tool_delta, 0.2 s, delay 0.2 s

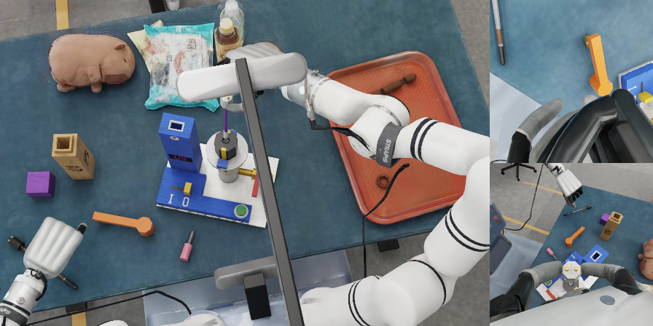R -36 983 448, -61 70 -38, -54 -2 84, 20, tips 2 97 121, -13 117 149, -14 79 83, -30 81 74, -49 81 77. L -356 1259 249, 25 95 21, 44 -31 84, 20, tips 3 94 118, 27 115 143, 27 71 84, 38 79 72, 51 86 60. Camera 1417, 0 95 32, 100 0 0

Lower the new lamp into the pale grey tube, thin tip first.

R497501502501499501480t500500500i500501500m500500500r500500500 L497452539514531508506t500500499
